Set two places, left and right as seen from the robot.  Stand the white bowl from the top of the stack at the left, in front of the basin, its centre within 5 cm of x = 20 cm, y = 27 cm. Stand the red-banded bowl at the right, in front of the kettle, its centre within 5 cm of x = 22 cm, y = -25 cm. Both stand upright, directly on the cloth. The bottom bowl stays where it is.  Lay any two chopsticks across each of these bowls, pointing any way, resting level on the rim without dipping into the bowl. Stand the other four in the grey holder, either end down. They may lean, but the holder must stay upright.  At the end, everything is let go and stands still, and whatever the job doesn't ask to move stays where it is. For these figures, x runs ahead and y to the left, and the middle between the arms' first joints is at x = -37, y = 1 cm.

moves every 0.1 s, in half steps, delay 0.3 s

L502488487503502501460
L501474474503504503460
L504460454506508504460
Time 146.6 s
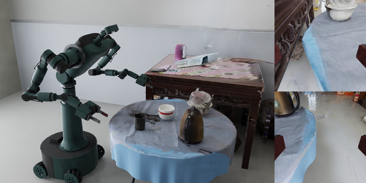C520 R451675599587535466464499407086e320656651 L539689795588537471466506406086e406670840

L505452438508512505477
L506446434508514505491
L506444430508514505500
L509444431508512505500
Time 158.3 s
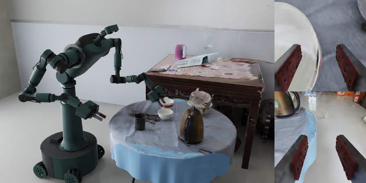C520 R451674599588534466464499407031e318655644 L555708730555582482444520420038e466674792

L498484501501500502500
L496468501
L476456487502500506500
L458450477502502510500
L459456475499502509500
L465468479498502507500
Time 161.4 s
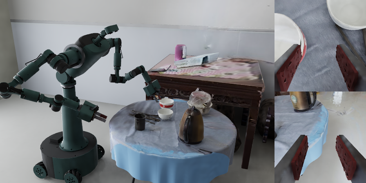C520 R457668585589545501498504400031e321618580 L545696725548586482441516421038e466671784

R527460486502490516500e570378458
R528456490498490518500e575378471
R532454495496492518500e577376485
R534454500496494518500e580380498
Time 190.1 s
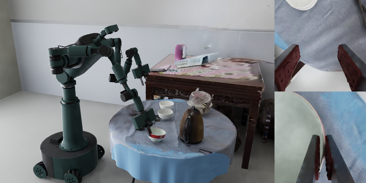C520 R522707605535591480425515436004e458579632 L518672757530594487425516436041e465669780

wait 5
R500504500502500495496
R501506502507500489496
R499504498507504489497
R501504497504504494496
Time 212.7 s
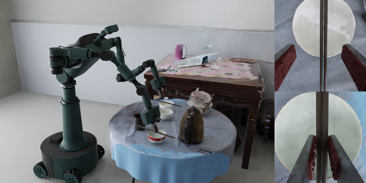C520 R531704613528594480442500419012e459584632 L554694746532592478443500418050e478669792

R502502499
R503504501
R504504501
R504506501
R504506501
R504506501
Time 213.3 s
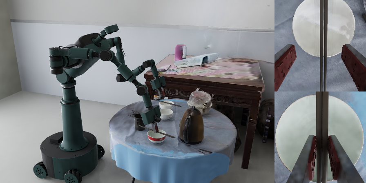C520 R532704613529594480442500418012e459585632 L554694746532592478443500418050e478669792

R503504501
hold
hold
hold
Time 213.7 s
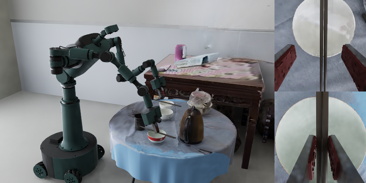C520 R533705613529593480442500418012e459587632 L554694746532592478443500418050e478669792

hold
R500502500500500500534
R500502500500500500534
R500500500500500500522
hold
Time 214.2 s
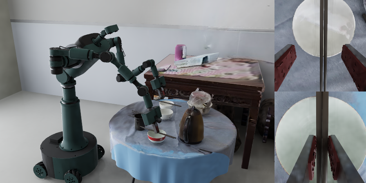C520 R533705613529593480442500418018e459587632 L554694746532592478443500418050e478669792

hold
hold
hold
R497484492
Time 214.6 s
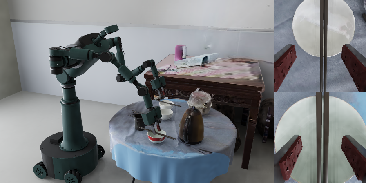C520 R533705613529593480442500418045e459586631 L554694746532592478443500418050e478669792

R495466487
R483454466
R471446444
R468444435
R467446433
R471454443
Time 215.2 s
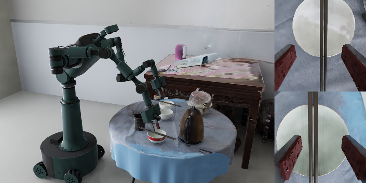C520 R531698608529594480442500418045e457579628 L554694746532592478443500418050e478669792

R477462455
R489480476
R498494494
hold
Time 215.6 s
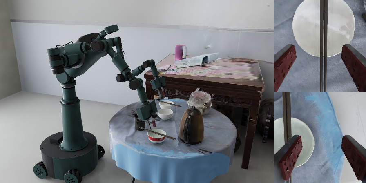C520 R525688596529594480442500419045e453568620 L554694746532592478443500418050e478669792

hold
hold
hold
L493504486499500503500e503498497
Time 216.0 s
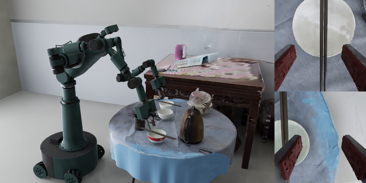C520 R523686593529594480442500419045e451565618 L554694746532592478443500418050e478669792

L472518442500502511500e510490486
L447532396501506519500e520480474
L423542375503508525500e526472465
L402552378510504528500e528466460
L395556400518500525500e529462457
L403556431523496522500e526462461
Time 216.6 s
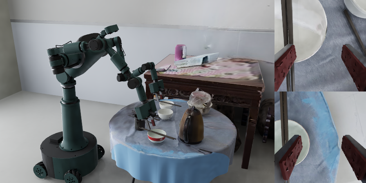C520 R523686593529594480442500419045e451565618 L545700731521595478441495419050e481666788

L418552462525492516500e521464465
L443538483521492510500e515472471
L470522494512494504500e509484484
L491506499e504494494
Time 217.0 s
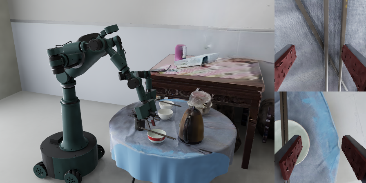C520 R523686593529594480442500419045e451565618 L523713712503600492445495417050e486659780

hold
hold
hold
hold
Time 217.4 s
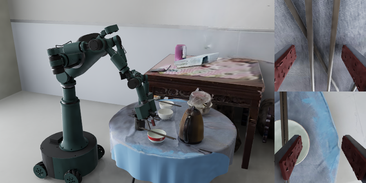C520 R523686593529594480442500419045e451565618 L518717710500600500448500415050e488656777

L499504498
L499508498
L499506498
L500506500502502499500e471508485
L500508500e466510483
L495508498
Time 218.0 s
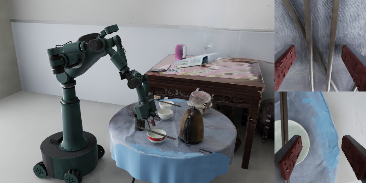C520 R523686593529594480442500419045e451565618 L518718710500600500448500415050e488656777

L497506499
L497506499500502500500
L499508498e479506490
L499508498e474506488
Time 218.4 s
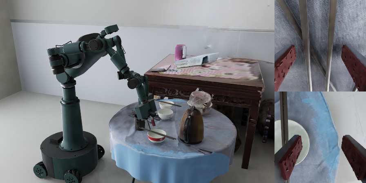C520 R523686593529594480442500419045e451565618 L517719709500600501447501415051e484657774

L496506499
L498504501
hold
hold
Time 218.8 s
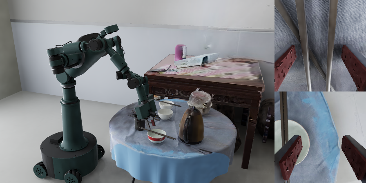C520 R523686593529594480442500419045e451565618 L517720709500600501447501415051e481657773

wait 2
L500500500500502500460
L500500500500502500460
L500500500500500500465
L500500500500500500482
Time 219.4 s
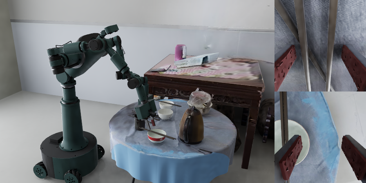C520 R523686593529594480442500419045e451565618 L517720709500600501446501416043e481657773

L500500500500500500488
L500500500500500500488
L500500500500500500488
hold
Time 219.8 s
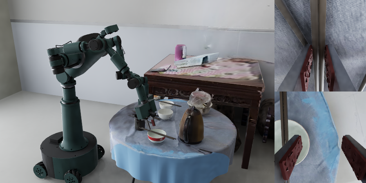C520 R523686593529594480442500419045e451565618 L517720709501600501446501416012e481658773

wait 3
L485484505497502499490
L469470513
L470448481488508491490
L479428448477516485490e464512490
L486424433475518484490e467502480
L491426429475518484490
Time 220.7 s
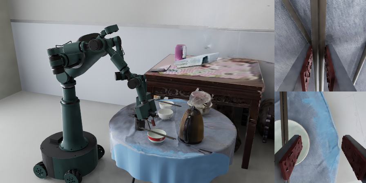C520 R523686593529594480442500419045e451565618 L513716710502600498444500417012e478660774

L492426426475520484490
L492426426475518484490
L494432430475518484490e474496480
L496440436474520482490e468502482
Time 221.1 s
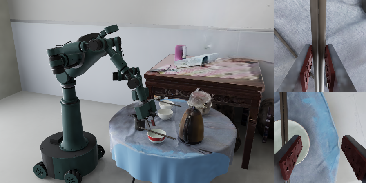C520 R523686593529594480442500419045e451565618 L511701697512597481434493425012e473661772

L493448439473518484490
L493452441473518484490
L495456444472520482490
L494460449474520482490e470512500
